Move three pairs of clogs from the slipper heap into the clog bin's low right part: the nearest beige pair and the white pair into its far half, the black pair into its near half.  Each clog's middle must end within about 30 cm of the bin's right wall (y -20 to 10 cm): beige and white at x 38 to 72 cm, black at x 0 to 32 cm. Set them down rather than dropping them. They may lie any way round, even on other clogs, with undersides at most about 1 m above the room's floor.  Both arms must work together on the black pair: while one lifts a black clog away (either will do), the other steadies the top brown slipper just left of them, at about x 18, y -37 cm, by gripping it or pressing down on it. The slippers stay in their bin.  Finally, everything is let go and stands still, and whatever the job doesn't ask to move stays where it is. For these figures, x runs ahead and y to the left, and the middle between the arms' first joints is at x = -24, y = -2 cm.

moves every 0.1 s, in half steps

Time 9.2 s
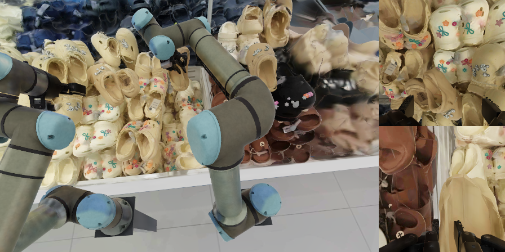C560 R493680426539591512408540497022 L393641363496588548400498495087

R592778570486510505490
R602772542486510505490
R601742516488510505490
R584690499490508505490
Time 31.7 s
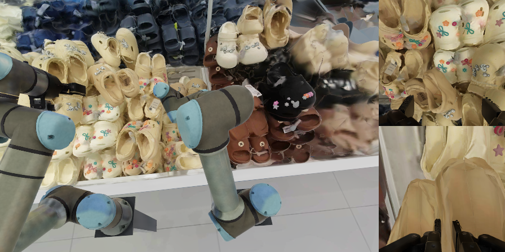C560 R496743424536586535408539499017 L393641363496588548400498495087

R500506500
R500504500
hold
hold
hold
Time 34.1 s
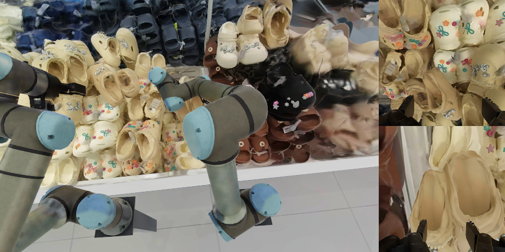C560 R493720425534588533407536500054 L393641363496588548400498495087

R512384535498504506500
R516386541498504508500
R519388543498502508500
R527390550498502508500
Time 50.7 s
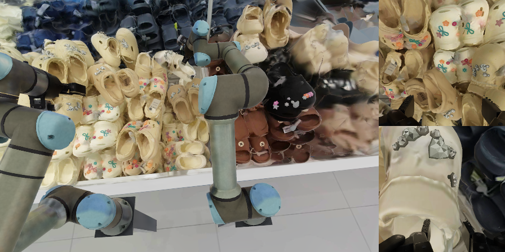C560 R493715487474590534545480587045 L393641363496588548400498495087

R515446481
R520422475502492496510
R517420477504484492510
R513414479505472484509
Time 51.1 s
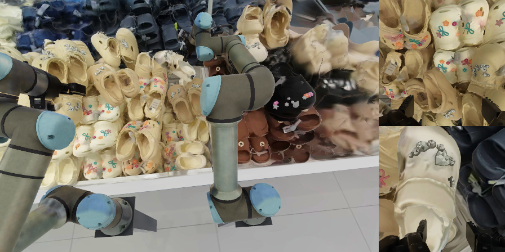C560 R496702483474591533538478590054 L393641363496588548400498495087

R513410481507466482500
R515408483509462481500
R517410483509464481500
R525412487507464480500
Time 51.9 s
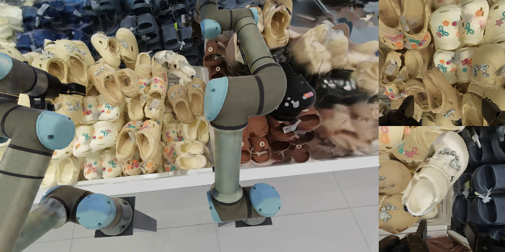C560 R506672478482593532487466593054 L393641363496588548400498495087

R554422495507464480500
R556422495509462479500
R555422493509462481500
R555424493509464481500
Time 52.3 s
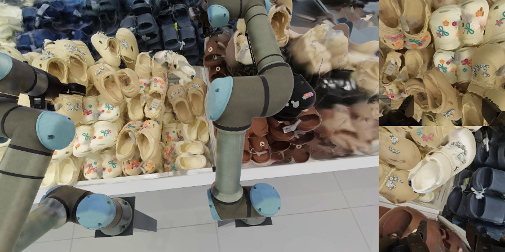C560 R516658477486593533460464585054 L393641363496588548400498495087

R554424495507464480500
R556424495507464478500
R556422495507462480500
R557422493509464481500
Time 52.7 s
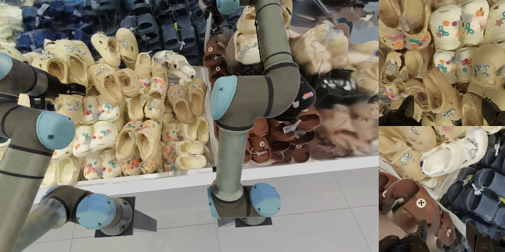C560 R526645476490593534437467571054 L393641363496588548400498495087

R555424493509464481500
R555424493509464481500
R554424495507462480500
R536450496505476488500
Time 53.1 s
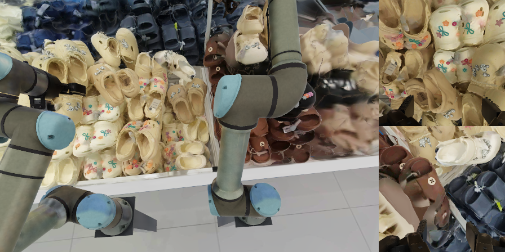C560 R536631475493592537419472552054 L393641363496588548400498495087

R514480499502490494500
hold
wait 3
R504500502
R515504509502492496500
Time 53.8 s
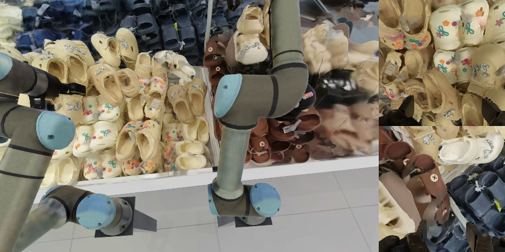C560 R537630476493592538418473550054 L393641363496588548400498495087

R533508518504482492500
R552518527505472486500
R566520534507468484500
R578526539507462480500
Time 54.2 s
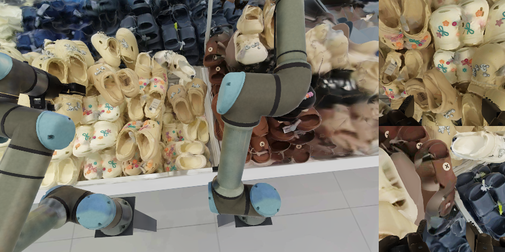C560 R547632480494591540408479534054 L393641363496588548400498495087

R584526539509460481500
R586526537507458478500
R584526533507462478500
R578524529507464478500
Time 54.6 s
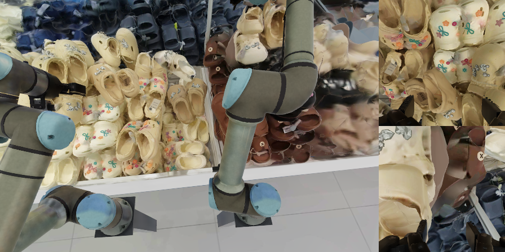C560 R560636486496590543401490511054 L393641363496588548400498495087

R567520524507470482500
R553518519505476486500
R535514512502486492500
R518508505500494496500
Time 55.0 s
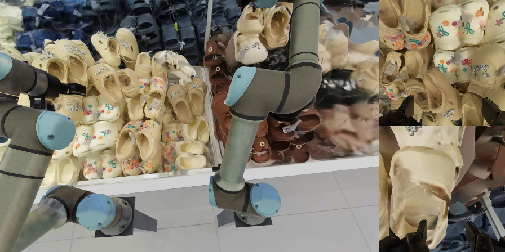C560 R570639490497589546400499495054 L393641363496588548400498495087

R506506502
hold
hold
hold
hold
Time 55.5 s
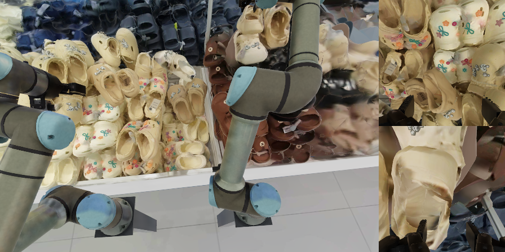C560 R571639490497589546400500494054 L393641363496588548400498495087

hold
hold
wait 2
R502508506
R503518512
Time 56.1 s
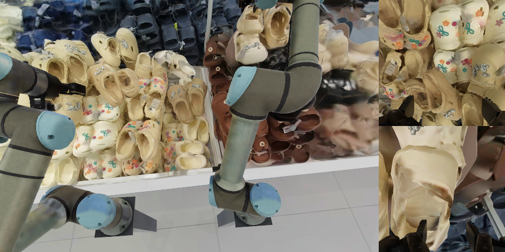C560 R571640490497589546400500494054 L393641363496588548400498495087

R505526516
R505528516
R503530516502502500500
R503526514
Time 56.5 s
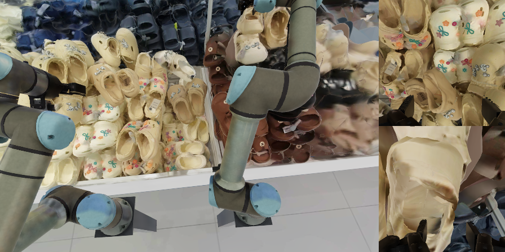C560 R572644493497588547400500494054 L393641363496588548400498495087

R501526512
R499526512
R497524510
R497524512
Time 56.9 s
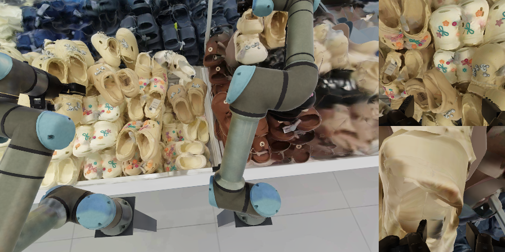C560 R572649496498588547400500495054 L393641363496588548400498495087

R497526514
R497526512
R498518508
R498514504
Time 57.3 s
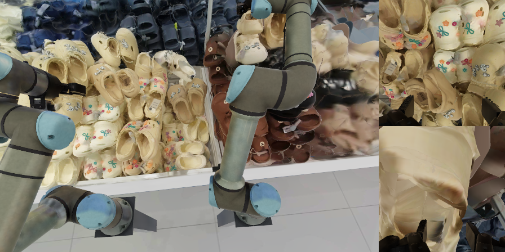C560 R572652498498588548400500495054 L393641363496588548400498495087

R496512502498500500460
R496510500498500500460
R496510500498500500460
R496512500498500502464
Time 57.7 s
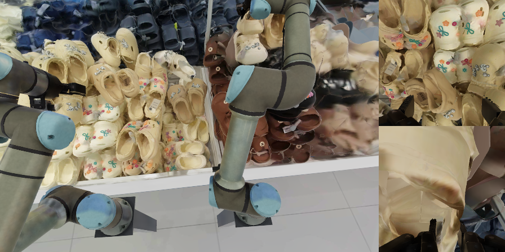C560 R572653498498588547400500495029 L393641363496588548400498495087

R500506498498500500471
R500504498498500500472
R502504498498500500472
R502504500
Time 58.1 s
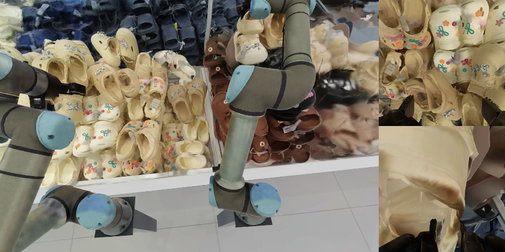C560 R571653498498588547400500495028 L393641363496588548400498495087

R502504500
R502504500
R502504498
R495480490
R487458481
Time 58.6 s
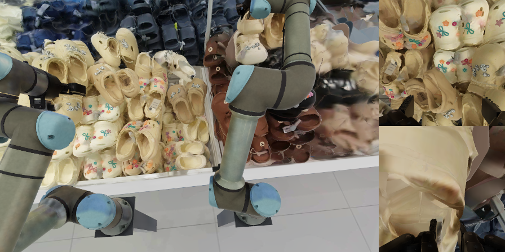C560 R571652497498589546400500495028 L393641363496588548400498495087

R468436472510498501490
R450428471522494501490
R432430466532492502490
R424430465534490502490
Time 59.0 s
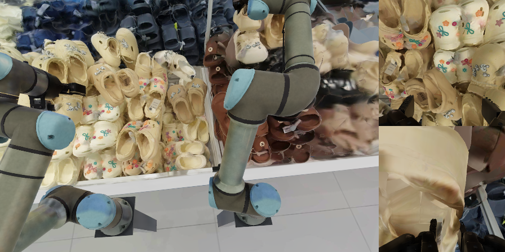C560 R562641492495581558400501491028 L393641363496588548400498495087

R418430461536490502490
R418430463538490502490
R418432461538490502490
R420432463538490502490
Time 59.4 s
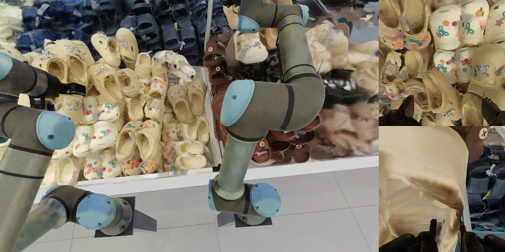C560 R548629486490565575401502485028 L393641363496588548400498495087

R420432461536490502490
R418432463538490502490
R447456475524494501490
R477480487510496501490
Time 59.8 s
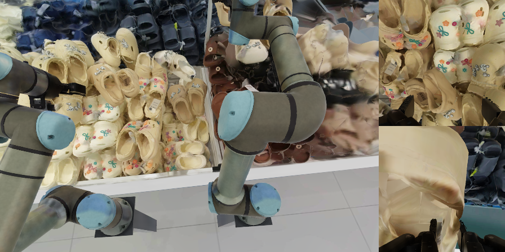C560 R536620481486550585402505481028 L393641363496588548400498495087

R498496496
R500494498
R500494498
R500494498
R500496498
R500496498
R500494498
R500496498
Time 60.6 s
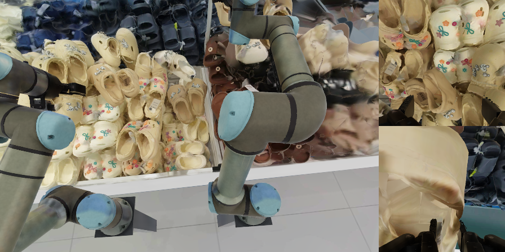C560 R536619480485550585402505480028 L393641363496588548400498495087

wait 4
R500508502
R501540510504500502490
R501584518506498502490
R503626520508498502490
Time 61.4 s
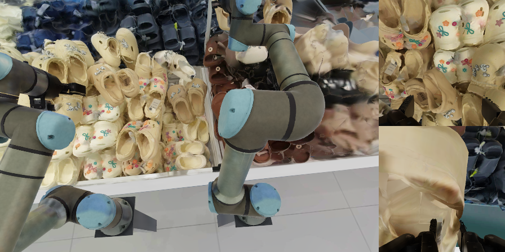C560 R536628482484547587402505480028 L393641363496588548400498495087

R501642514508496502490
R502644502510496503490
R500632492508496502490
R501608486506498502490
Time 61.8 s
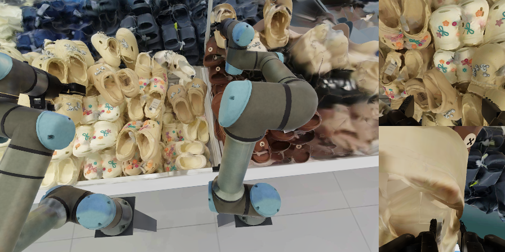C560 R536650482482542589403504478028 L393641363496588548400498495087

R499572488
R500534494
R500512500
R500506502
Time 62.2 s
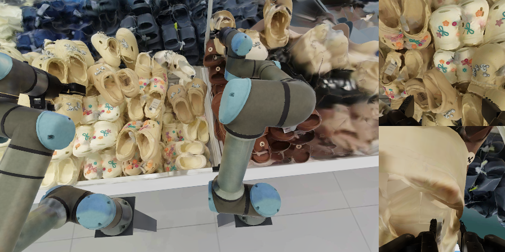C560 R536659481481541589403504478028 L393641363496588548400498495087

R500506502
R500504502
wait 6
R500502500
R500504500
R500506500
R500506500
R500508498
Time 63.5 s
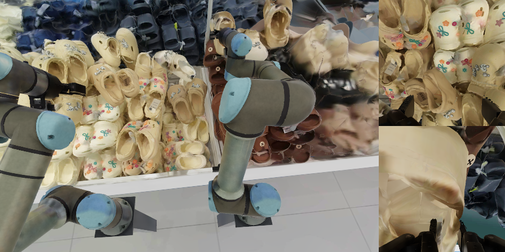C560 R536660481481541589403504478028 L393641363496588548400498495087

R500508498
R500508498
R500504500
R500504500
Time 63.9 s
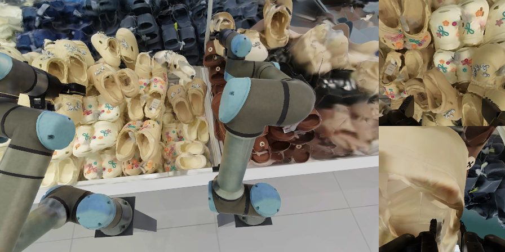C560 R536661481481541589403504478028 L393641363496588548400498495087

R500504500
R500506500
R500506500
R500506498
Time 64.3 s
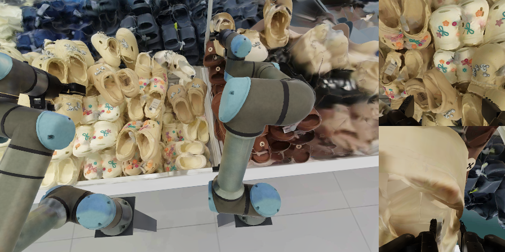C560 R536661481481541589403504478028 L393641363496588548400498495087

R500504498
R500506498
R500504500
R500506500
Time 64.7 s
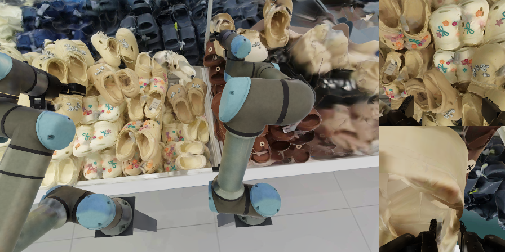C560 R536662481481541589403504478028 L393641363496588548400498495087

R500506500
R500504500
R500506498
R500506498
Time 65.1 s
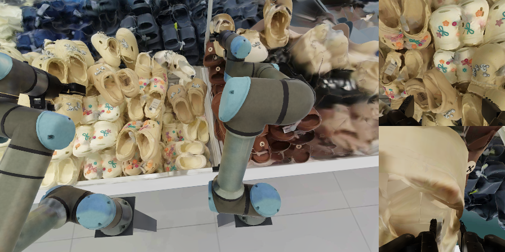C560 R536663481481541589403504478028 L393641363496588548400498495087

R500506498
R500506500
R500506500
R500506500
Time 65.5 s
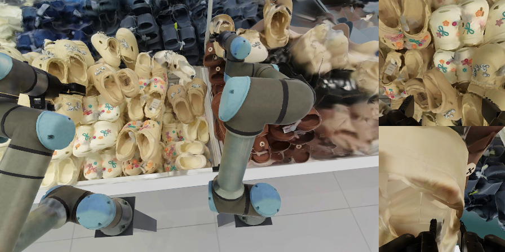C560 R536664481481541589403504478028 L393641363496588548400498495087

R500506498
R500506498
R500506500
R500506500
